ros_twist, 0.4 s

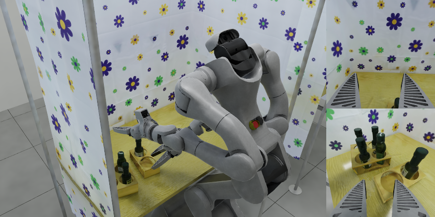R 213 196 99, 42 57 -71, 81 -59 0, 78. L 338 261 287, 93 0 -36, 0 -100 1, 119. Camera -650 853 1153, 64 -53 -56, -64 -77 0

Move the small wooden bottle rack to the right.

right_twist: {linear: {x: -0.004, y: 0.011, z: -0.006}, angular: {x: 0.00, y: 0.00, z: 0.00}}
right_gripper: {position: 0.078}
left_twist: {linear: {x: 0.000, y: 0.000, z: 0.000}, angular: {x: 0.00, y: 0.00, z: 0.00}}
left_gripper: {position: 0.119}
